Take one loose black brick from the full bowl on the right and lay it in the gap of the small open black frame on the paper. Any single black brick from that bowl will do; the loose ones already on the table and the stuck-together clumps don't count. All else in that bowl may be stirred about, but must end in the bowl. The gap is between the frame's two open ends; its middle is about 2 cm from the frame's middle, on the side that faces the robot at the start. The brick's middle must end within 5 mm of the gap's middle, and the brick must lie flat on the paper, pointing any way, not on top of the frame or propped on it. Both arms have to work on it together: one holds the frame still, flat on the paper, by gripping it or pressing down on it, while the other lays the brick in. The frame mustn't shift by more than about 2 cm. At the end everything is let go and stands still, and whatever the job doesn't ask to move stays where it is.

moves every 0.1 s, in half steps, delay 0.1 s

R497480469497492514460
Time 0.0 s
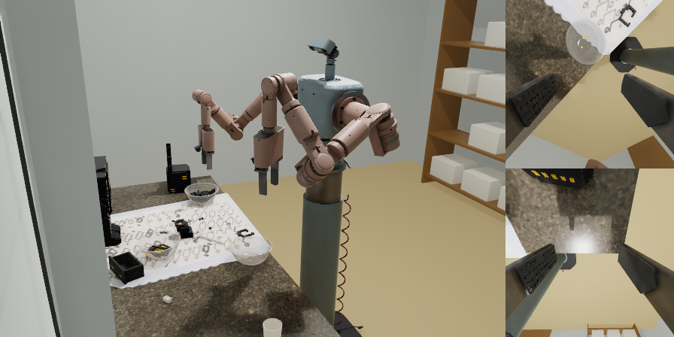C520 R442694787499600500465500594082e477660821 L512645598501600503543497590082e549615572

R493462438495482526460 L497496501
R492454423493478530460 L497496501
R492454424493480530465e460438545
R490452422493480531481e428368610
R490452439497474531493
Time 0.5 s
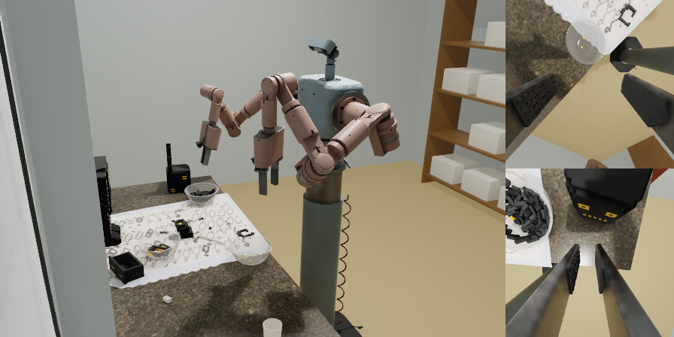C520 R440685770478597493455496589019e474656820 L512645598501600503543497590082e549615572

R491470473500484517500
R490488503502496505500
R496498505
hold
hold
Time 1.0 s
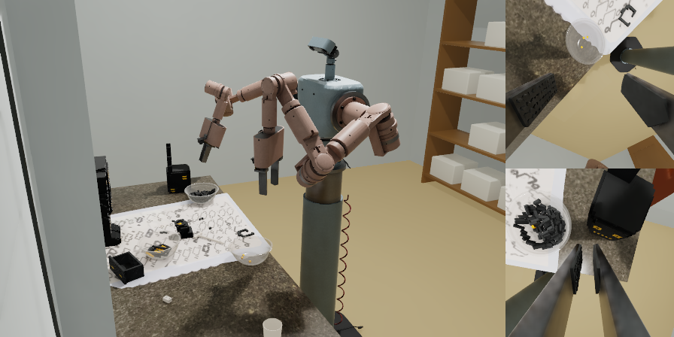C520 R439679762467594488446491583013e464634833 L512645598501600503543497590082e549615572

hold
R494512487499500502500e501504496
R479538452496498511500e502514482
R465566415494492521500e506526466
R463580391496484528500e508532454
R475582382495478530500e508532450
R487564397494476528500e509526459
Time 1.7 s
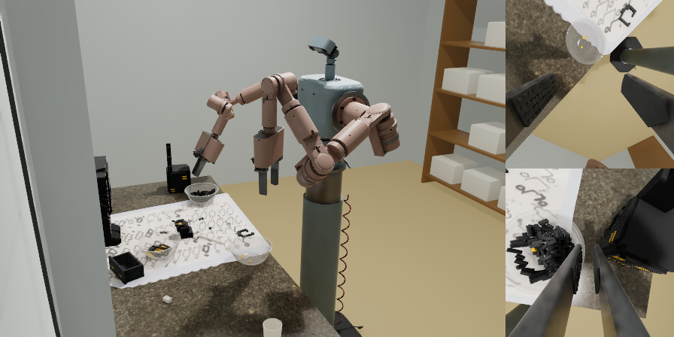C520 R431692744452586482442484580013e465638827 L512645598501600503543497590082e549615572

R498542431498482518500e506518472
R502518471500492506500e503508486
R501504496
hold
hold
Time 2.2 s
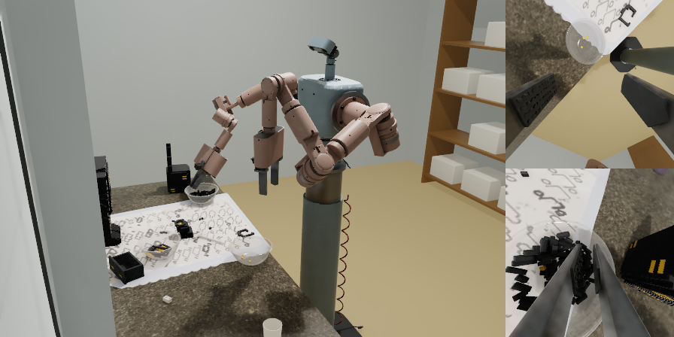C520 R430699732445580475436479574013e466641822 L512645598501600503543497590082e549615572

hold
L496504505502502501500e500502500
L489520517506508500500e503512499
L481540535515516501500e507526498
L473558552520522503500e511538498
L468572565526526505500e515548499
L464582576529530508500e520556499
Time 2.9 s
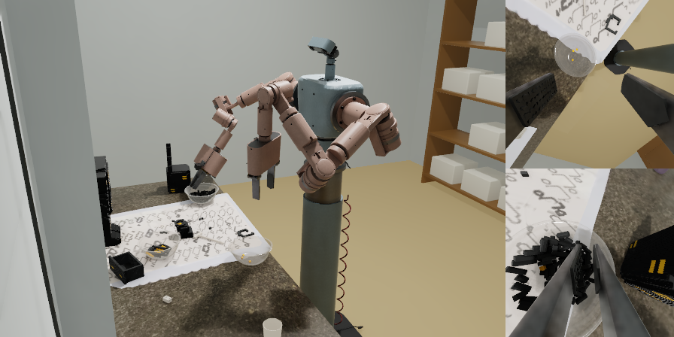C520 R430699732445580475436479574013e466641822 L507654608499599515556488582082e551621572

L460590581530530511500e523560500
L461594584531530514500e527564501
L461596584532530518500e533566502
L464596581530528522500e538566501
L466596575527524525500e542564503
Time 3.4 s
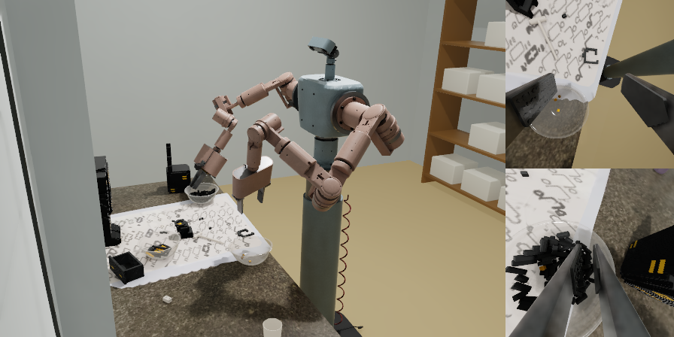C520 R430699732445580475436479574013e466641822 L495677630493590544580479556082e558636572

L471590568525520526500e543560505
L476584559520516527500e543556505
L480576548516512525500e540548506
L486568538513510522500e537540505
L492554529508508518500e528532504
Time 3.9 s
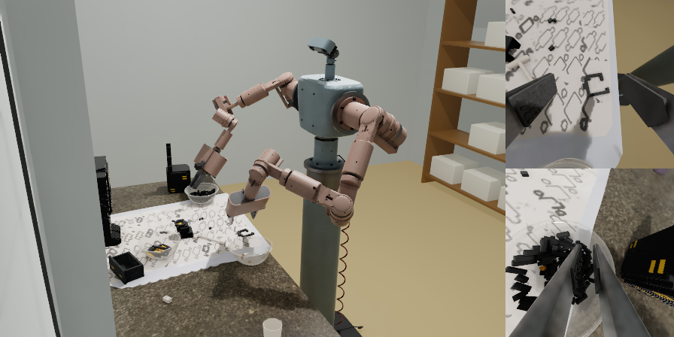C520 R430699732445580475436479574013e466641822 L487697646481576562593493537082e567650573

L495542519506504513500e522524504
L498524512504502508500e514514503
L500512504e506506500
hold
hold
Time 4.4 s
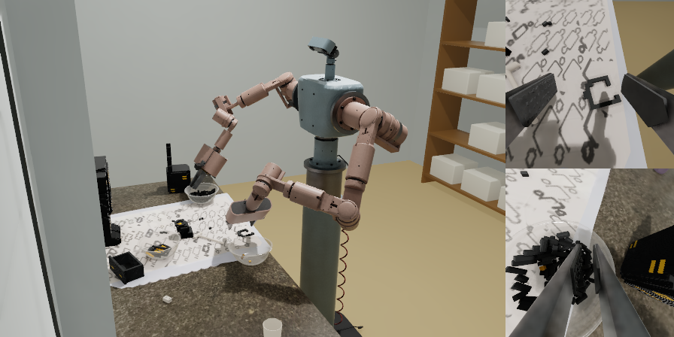C520 R430699732445580475436479574013e466641822 L486704650476572565594500534082e572654574

hold
hold
R501504498 L498504499500500500460
R501508498 L497506497500500500460
R500506500 L498504499500500500460
R499504502 L500504500500500500460
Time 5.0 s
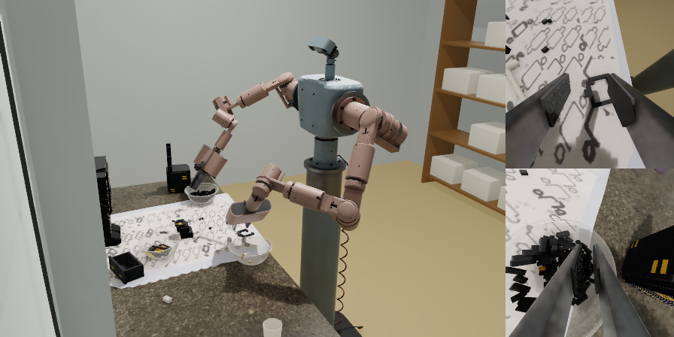C520 R430700732446580475436479574013e466641822 L486705649476572565594500534038e572655574

R497506501e493486502 L500506500500500500476
R497508501e493484502 L500506500500500500494
R497504501 L500504500
R499504502 L500504500
R499504502 L500504500
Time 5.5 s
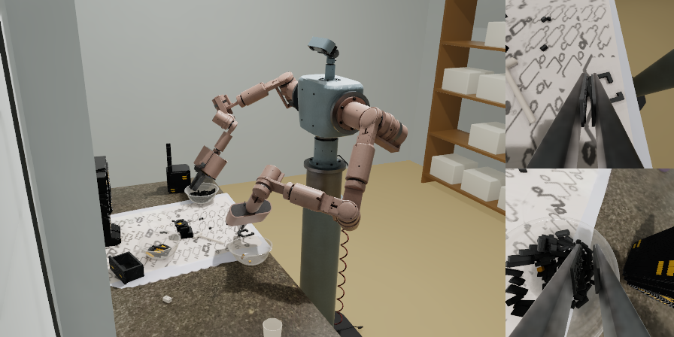C520 R430701732445580475435479573013e466640822 L486706649476572565594500534003e572655574

R499504502 L499504502
R500504500e494486500 L500504500
R500506500e492482499 L500504500
R496502500 L500504500
R497504501 L500504500e498492495
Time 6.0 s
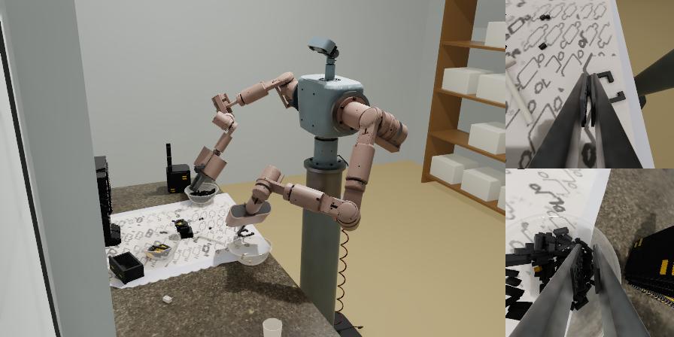C520 R430703732445580475436479574013e465638823 L486708649476572565594500534003e572655574

R499504502 L500504500e498492495
R500504500 L500504500
R500504500 L500504500
R497504501e494486500 L500504500
R499504502e494484500
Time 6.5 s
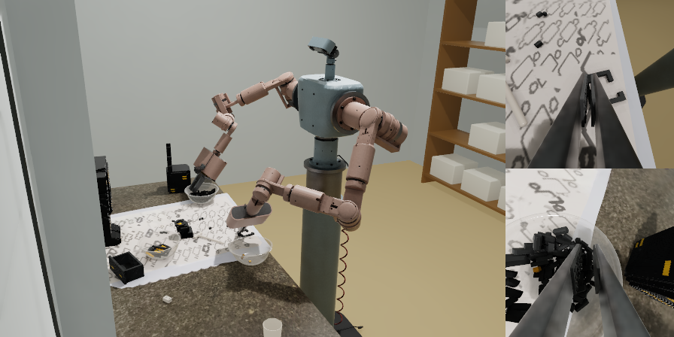C520 R430704732446580475435479574013e465638823 L487709649477572565594500534003e572655574

hold
hold
hold
hold
R498502499 L497502501
R497502501 L497502501
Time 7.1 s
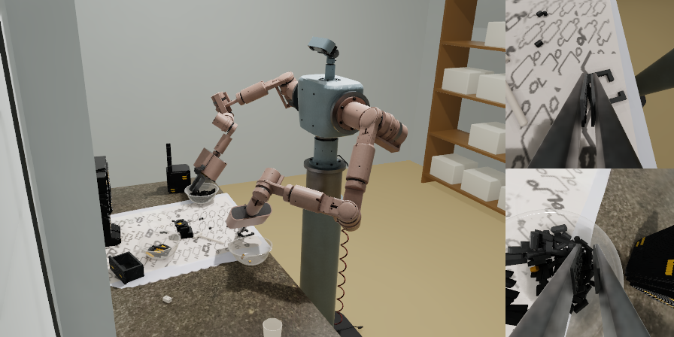C520 R430704733445580475436479574013e464637823 L486709649477572565594500534003e572655574

R499504502501500503500 L497502501
R499504502 L498504499
R500506500e495490502
R500504500e495486502 L500502500
R499504502 L499504502
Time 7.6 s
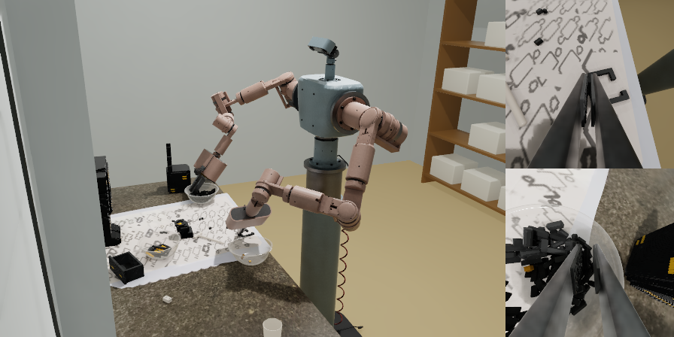C520 R429706733445580476436478574013e464636823 L486710649477572565594500534003e572655574

R498504499 L499504502
hold
R500504500 L500502500
R500504500
R500504500e495486502 L500502500
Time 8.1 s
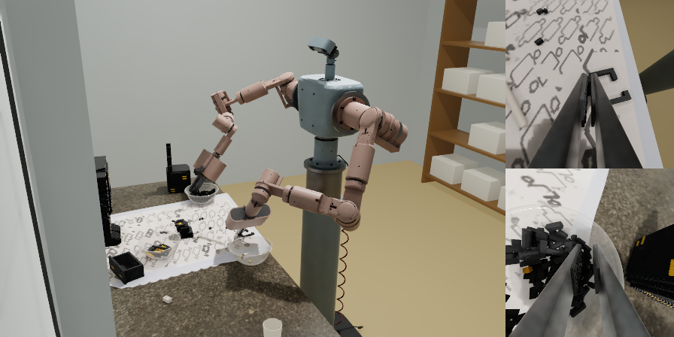C520 R429706733445579475436478574013e464635823 L486710649476572565594500534003e572655575

Re495486502
hold
hold
hold
hold
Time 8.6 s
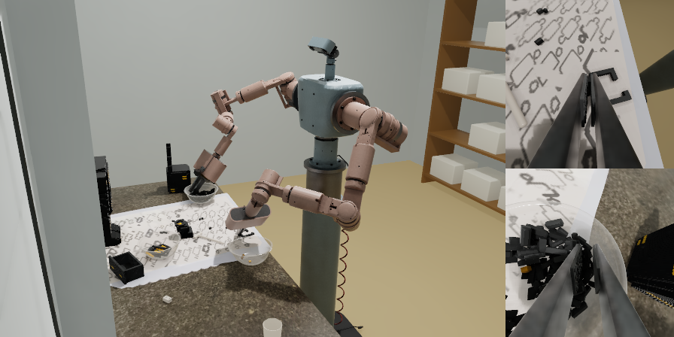C520 R429707733444579475436478574013e463634823 L486710649476572565594500534003e572655575

hold
R500500500500500500493 L502502501
R500500500500500500493 L502504501
L502504501
L502504501
hold
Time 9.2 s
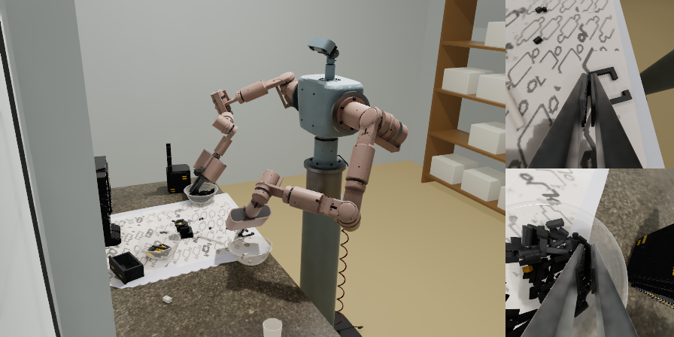C520 R429707733444579475436478574007e463634823 L486711649476572565594500534003e572656575

R500500500500500500505e495486502 L502504501
Re493484502 L502504501
L502506501
L500506500
L500504500
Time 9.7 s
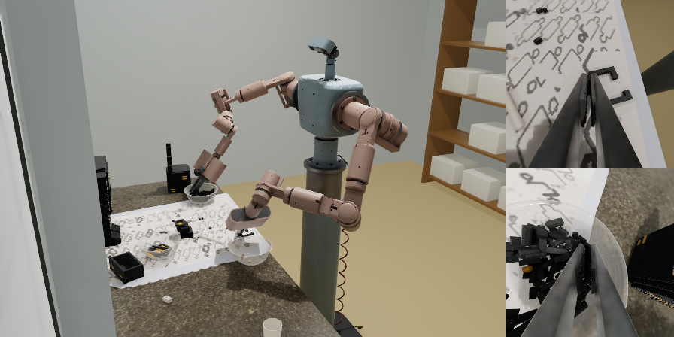C520 R429707733444579475436478573007e463632822 L485711650476572565594500534003e572656575

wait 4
L503504499
hold
hold
hold
R500492500
R499486502
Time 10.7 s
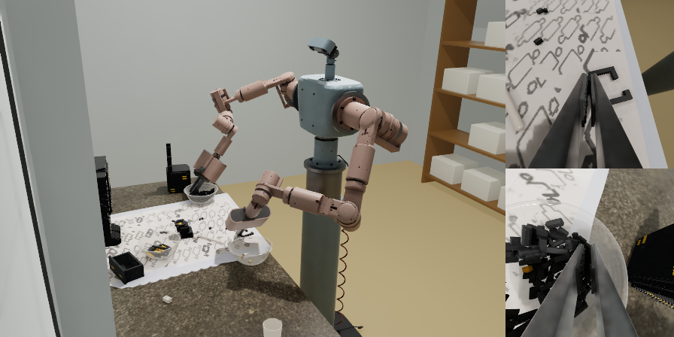C520 R429706733444579475436478574007e462632822 L485711650476571566594501534003e572656575

R499470502
R500456500
R506436489
R513424481e484446479
R529428462e487448455
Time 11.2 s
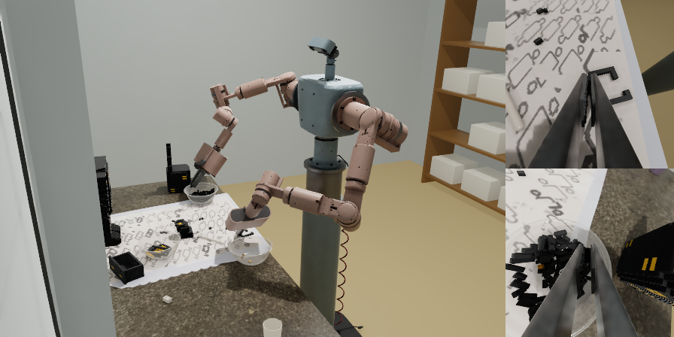C520 R430696733445580476436478574007e461626821 L485711650476571566594501534003e572656575

R542432443
R530462458
R509490486
hold
hold
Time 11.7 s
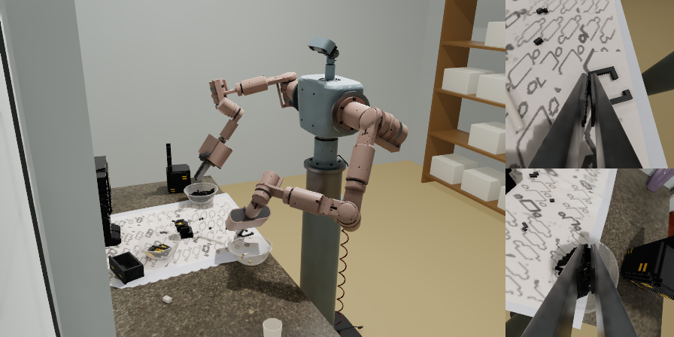C520 R437686724445580475436479573007e459620810 L485711650476571566594501534003e572656575

hold
R509506482499494497500e501504492
R535526434501482492500e507518462
R573550376500468487500e518536421
R615564325497456484500e533550393
R648566301494448481500e550558376
R676560292490446479500e565558368
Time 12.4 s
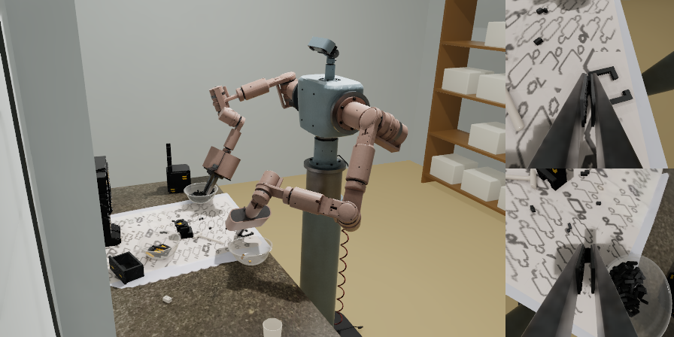C520 R453696697460584462417484553007e464626795 L485711650476571566594501534003e572656575

R685546304487450483500e576550374
R675528332488456487500e579540390
R645514372489466490500e569530417
R594506424492482493500e546516451
R541500470497494497500e518506481
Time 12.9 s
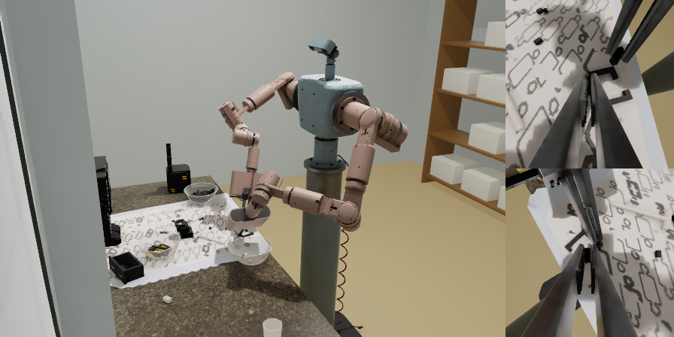C520 R493704655488582444402498518007e480637769 L485711650476571566594501534003e572656575

R511500493
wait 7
R497502501
R497506503
R497506503498502499500
R499506502
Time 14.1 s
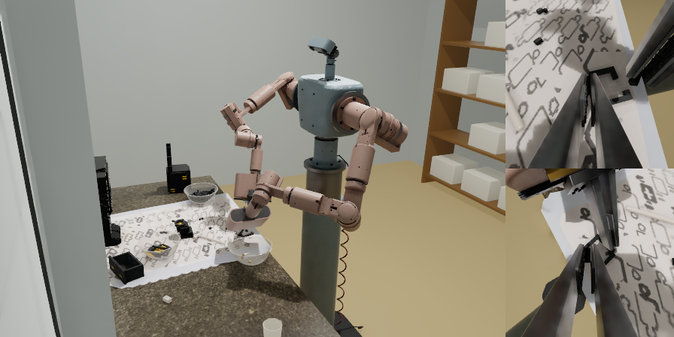C520 R496705653490582443401499517007e482638767 L485711650476571566594501534003e572656575

R499508502
R500506500
R500506500
R500506500
R500506500
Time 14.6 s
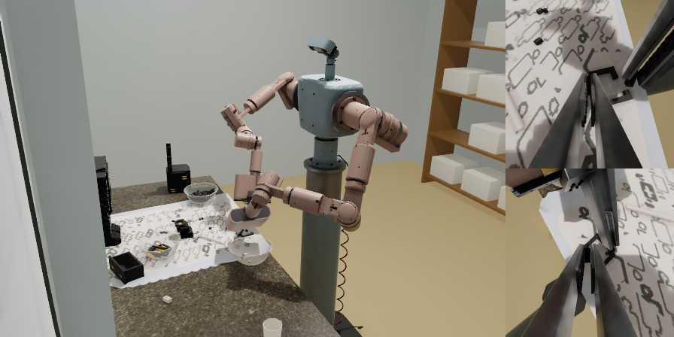C520 R495706653490581443402500517007e483639768 L485711650476571566594501534003e572656575

hold
R500502500e506512500
R500504500e508514501
R502506501
R500506500
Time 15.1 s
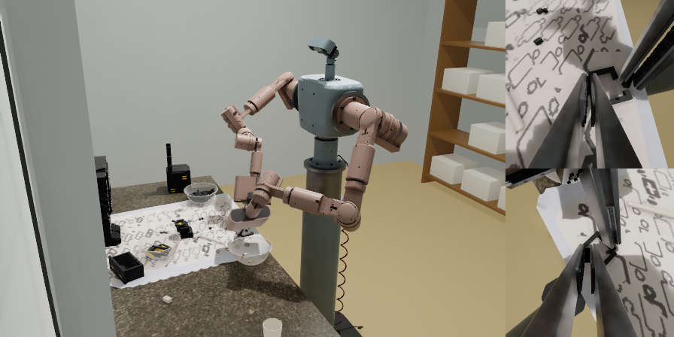C520 R495708653490582443402500517007e484641768 L485711650476571566594501534003e572656575

R500504500
R500504500
R500504500
R500504500
hold
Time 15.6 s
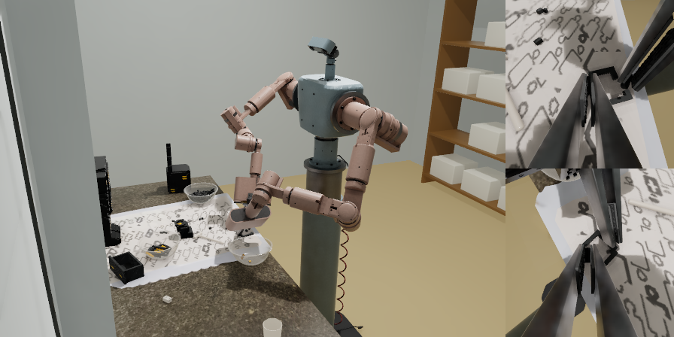C520 R495709653490582443402500517007e484642768 L485711650476571566594501534003e572656575

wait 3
R500502500
R499504502
R499506502502500501500
R500506500
hold
R502502501
R500504500
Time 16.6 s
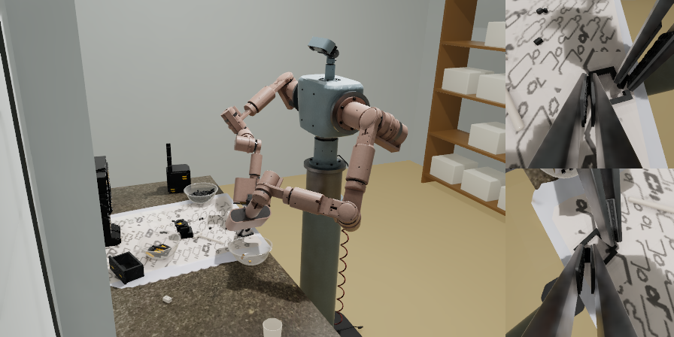C520 R495710654489582444402500518007e484642768 L485711650476571566594501534003e572656575

R500506500
hold
R500502500
R500504500
R500506500e508514503
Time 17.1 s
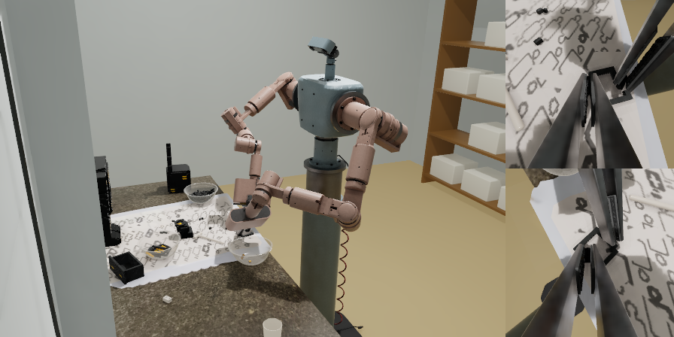C520 R495711654489582444402500518006e484643768 L485711650476571566594501534003e572656575

Re508514501
R502504501
R502504501
hold
R500500500
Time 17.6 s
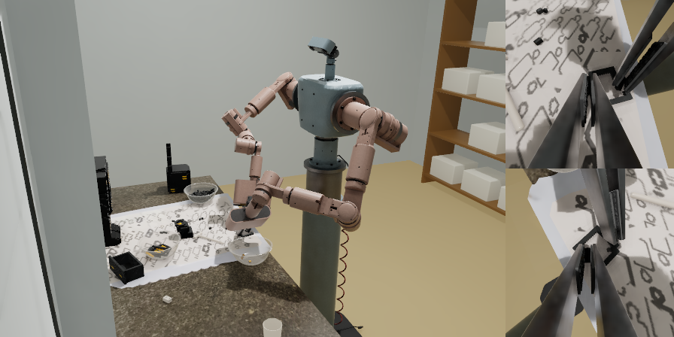C520 R495712654489582444402499518006e486644768 L485711650476571566594501534003e572656575

hold
hold
hold
R500500500500500500514
R500500500500500500505
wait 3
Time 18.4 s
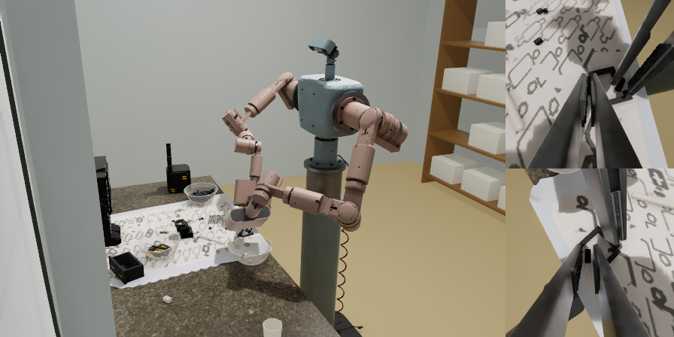C520 R495712653490582443402500518013e486644768 L485711650476571566594501534003e572656575

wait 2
R500494500
R500486500
R500470500
R502458501
R505440527
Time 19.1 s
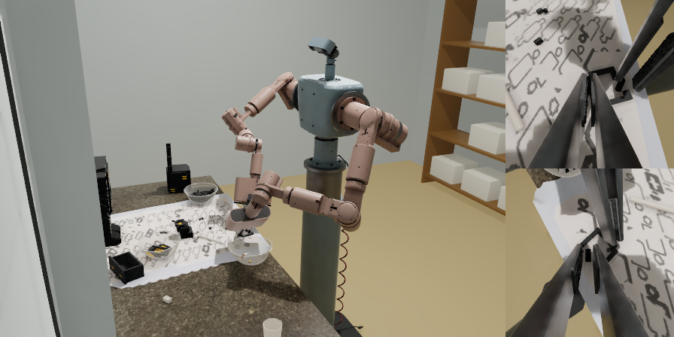C520 R495710654489582444401499517012e485643768 L485711650475571566594501534003e572656575

R507422551
R507422567
R511426574
R501460543
R496490511
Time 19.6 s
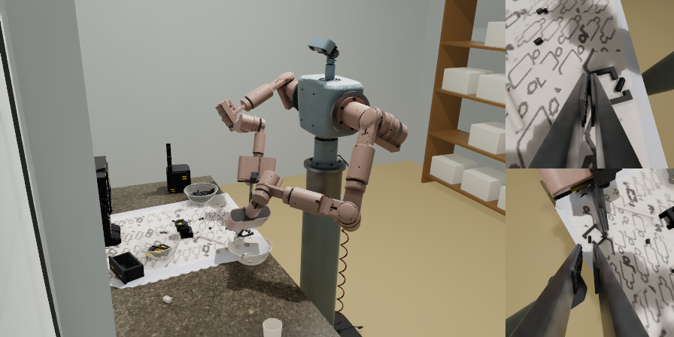C520 R498691668490582444401499517012e476636775 L485711650476571566594501534003e572656575

hold
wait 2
L503496499
L502488501
L501474498
L501460498
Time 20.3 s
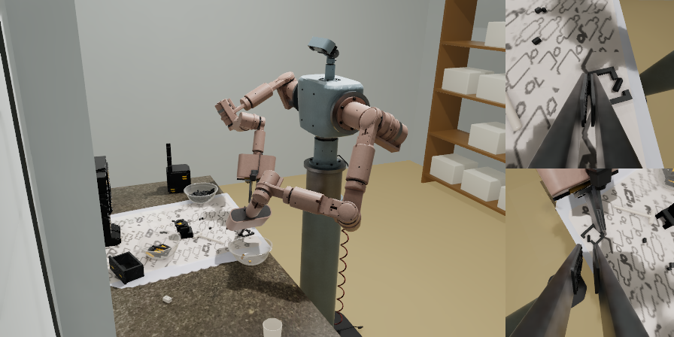C520 R498690669490582444402499517012e475636776 L486711650477572565594499534003e572655574

L504440482
L511424466
L513422454
L514426450
L507458469
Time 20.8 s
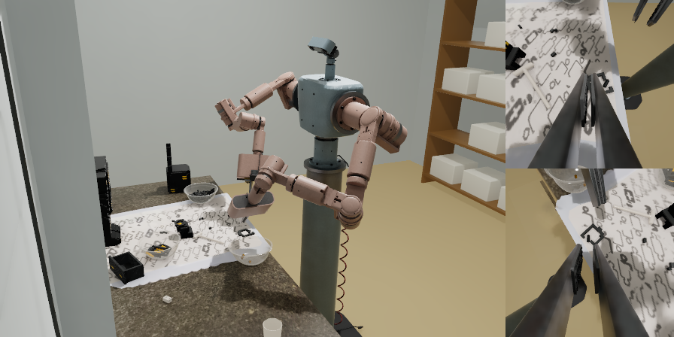C520 R498690669490582444402499517012e475636776 L489694643477572566594499534003e573648569

L502486488
hold
hold
hold
hold
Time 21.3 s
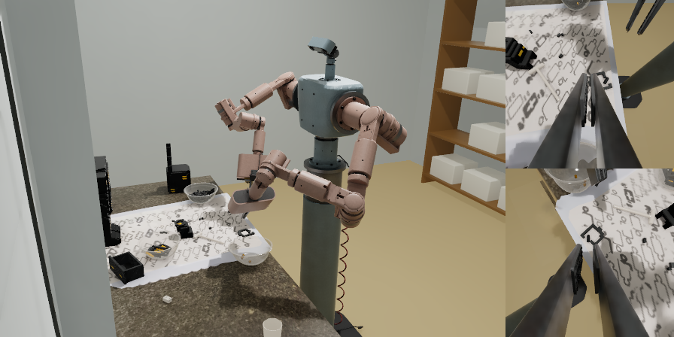C520 R498690669490582444402499517012e475636776 L488690640476572565594500534003e574645566

hold
hold
hold
hold
hold
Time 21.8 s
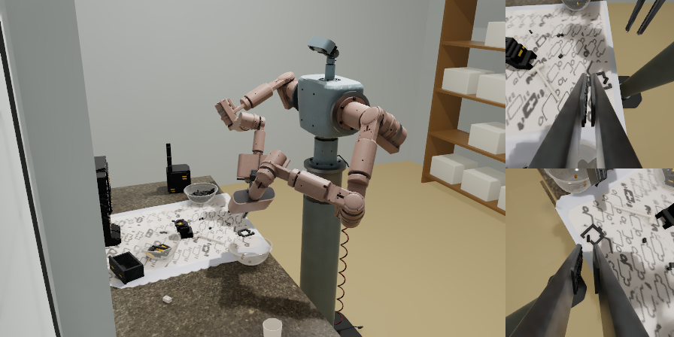C520 R498690669490582444402499517012e475636776 L489690640476572565594500534003e574645566

hold
hold
hold
hold
hold
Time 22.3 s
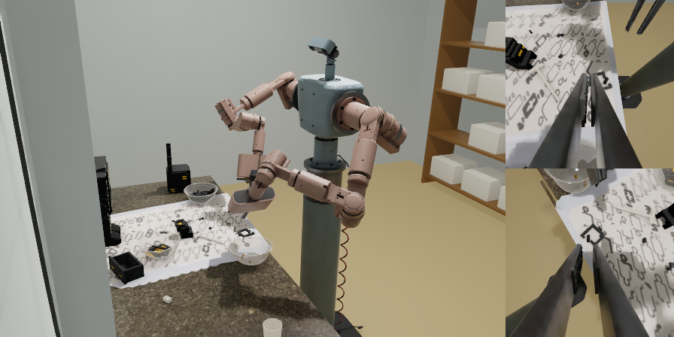C520 R498690669490582444402499517012e475636776 L489690640476572565594500534003e574645566

done
